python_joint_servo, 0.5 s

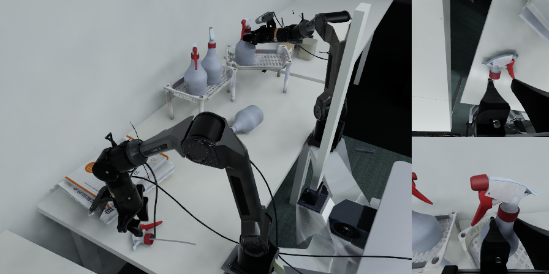R joints -43 101 -62 -70 -38 51, 437 -534 236, 95 -11 -28, -11 -99 2, 35. L joints 19 108 -70 -2 68 -1, 285 377 72, -19 -7 -98, 33 -94 0, 39. Camera -174 795 834, 41 -67 -62, -85 -52 0
right.servo_j([-0.742, 1.770, -1.080, -1.214, -0.668, 0.897])
right.gripper.move(0.035)
left.servo_j([0.327, 1.889, -1.224, -0.043, 1.186, -0.015])
left.gripper.move(0.039)

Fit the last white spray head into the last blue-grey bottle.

right.servo_j([-0.738, 1.768, -1.080, -1.216, -0.653, 0.903])
right.gripper.move(0.050)
